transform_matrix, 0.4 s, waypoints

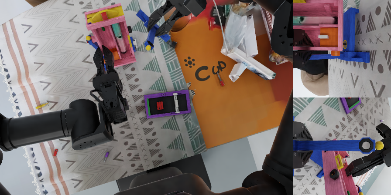R 483 -155 138, -20 68 -71, 77 55 32, 20. L 466 36 139, 88 -4 -48, 5 100 0, 7. Camera 271 -55 808, -1 -1 -100, -31 -95 1
right matrix: -0.608 0.769 -0.199 0.483 0.480 0.555 0.680 -0.155 0.633 0.318 -0.706 0.138; gripper: 0.020
left matrix: -0.475 0.048 0.878 0.466 0.020 0.999 -0.044 0.036 -0.880 -0.003 -0.476 0.139; gripper: 0.007

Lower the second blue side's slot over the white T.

right matrix: -0.377 0.910 -0.175 0.481 0.470 0.351 0.810 -0.141 0.798 0.223 -0.560 0.136; gripper: 0.000
left matrix: -0.475 0.048 0.879 0.466 0.020 0.999 -0.044 0.036 -0.880 -0.003 -0.475 0.139; gripper: 0.000
